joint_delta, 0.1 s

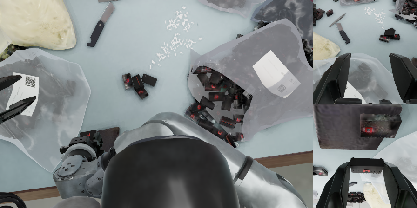R joints -116 29 98 20 -18 32 78, 151 173 53, 47 3 -88, -10 99 -2, 37. L joints -37 104 -67 21 -96 -30 -76, 250 272 160, 47 -79 -39, -85 -52 2, 48. Camera 109 18 698, 16 -1 -99, -9 -100 0

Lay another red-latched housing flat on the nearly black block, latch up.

R503496498501504490494488 L500500500500500500500501
